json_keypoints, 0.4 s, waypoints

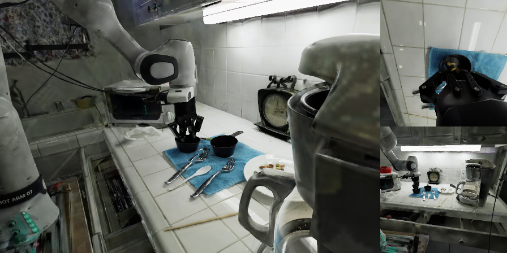R 512 -67 34, 0 0 -100, 100 3 0, 27. Camera 162 -696 374, 47 81 -36, 85 -52 -7
{"arm": {"points": [511.4, -67.2, 154.1, 488.1, -67.6, 34.1, 535.3, -66.3, 34.2]}}

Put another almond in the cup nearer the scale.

{"arm": {"points": [511.9, -80.0, 196.0, 490.3, -77.9, 75.6, 537.2, -69.9, 76.7]}}
